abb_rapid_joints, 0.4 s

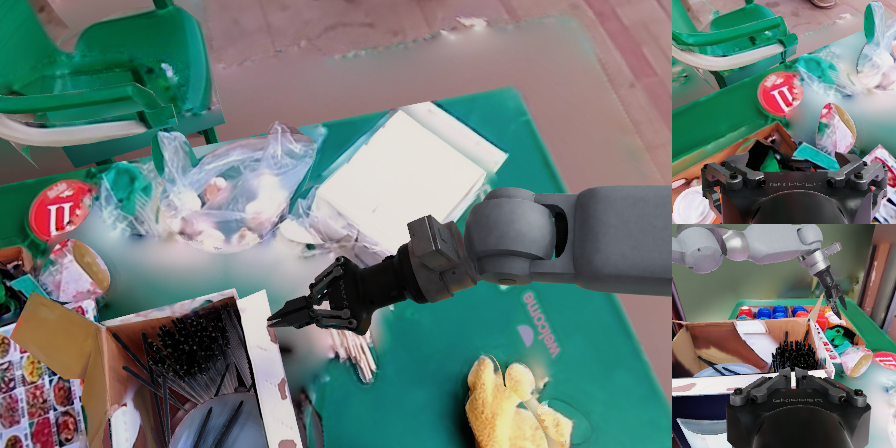R joints 34 51 -86 106 82 -4 -21, 424 120 307, 6 90 -43, 100 -6 0, 6. L joints 5 -43 -11 -24 15 23 76, 666 567 158, 49 -31 -81, -50 -87 3, 102. Camera 163 106 1020, 46 -11 -88, -23 -97 0
T_ROB_R: MoveAbsJ [34.4,51.1,-85.6,106.3,82.5,-4.1,-21.4], vmax, fine, tool0;
T_ROB_R: g_MoveTo 5.6;
T_ROB_L: MoveAbsJ [4.9,-42.5,-10.7,-24.2,14.6,23.4,76.1], vmax, fine, tool0;
T_ROB_L: g_MoveTo 101.7;

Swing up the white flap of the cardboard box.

T_ROB_R: MoveAbsJ [32.1,47.7,-86.8,106.3,79.9,0.8,-24.1], vmax, fine, tool0;
T_ROB_R: g_MoveTo 4.7;
T_ROB_L: g_MoveTo 101.8;
